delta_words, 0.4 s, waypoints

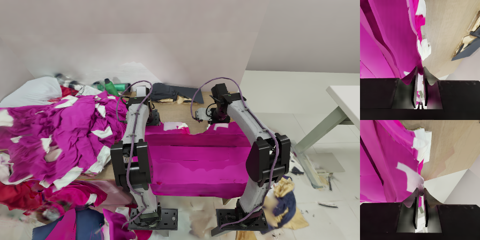R 213 653 521, -1 93 37, -3 -37 93, 9. L -117 653 508, 0 93 37, -3 -37 93, 10. Camera 822, 0 78 63, 100 1 0

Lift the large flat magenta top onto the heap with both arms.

R left 9 up 159 near 49 tipaway 28 cw 2 tipleft 1 close 9 L left 10 up 160 near 34 tipaway 28 cw 2 tipleft 1 close 10
